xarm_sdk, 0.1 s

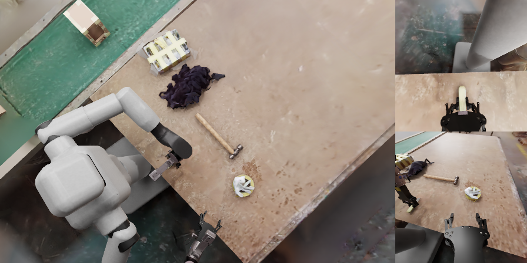R 257 -443 163, 76 28 -59, 36 -93 2, 71. L 244 -118 22, -34 -5 -94, -12 99 -1, 21. Camera 399 -128 1449, 4 4 -100, 80 -60 0
right.set_servo_cartesian([257.0, -442.6, 163.4, 178.1, -54.0, 22.3])
right.set_gripper_position(850)
left.set_servo_cartesian([244.4, -118.1, 21.9, -179.7, -19.9, -173.2])
left.set_gripper_position(254)

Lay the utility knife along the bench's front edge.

left.set_servo_cartesian([244.1, -118.6, 16.4, -180.2, -19.9, -173.0])
left.set_gripper_position(485)
